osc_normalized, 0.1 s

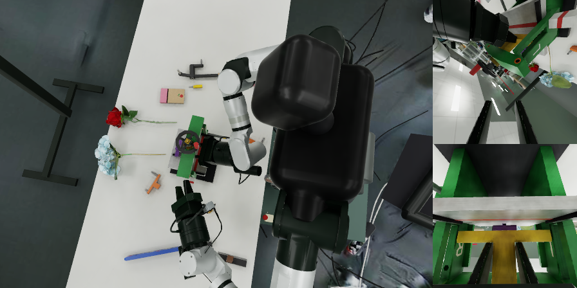R 318 34 162, 81 -2 -59, 2 100 -1, 36. L 320 190 298, 47 -84 -26, 52 50 -69, 36. Camera 198 234 1250, 5 -22 -97, -98 -22 0

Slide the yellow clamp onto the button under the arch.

[0.007, 0.000, 0.000, 0.000, 0.000, 0.000, 1.00, 0.000, 0.000, 0.000, 0.000, 0.000, 0.000, 0.19]
